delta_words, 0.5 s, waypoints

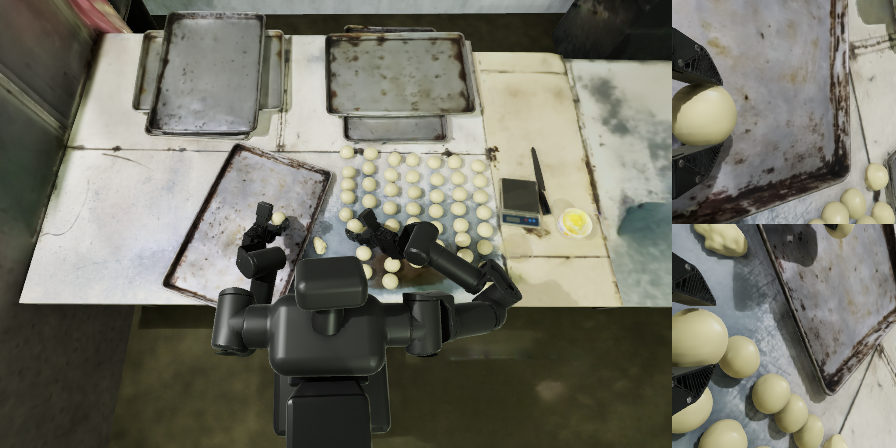R 87 1204 411, -48 72 50, 72 0 69, 54. L -202 1210 438, 22 74 64, 95 -1 -32, 55. Camera 1274, 1 95 33, 100 -1 0

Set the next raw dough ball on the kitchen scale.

R right 172 up 17 away 41 tipnear 1 cw 33 close 2 L left 100 down 2 away 154 ccw 14 tipleft 1 close 2
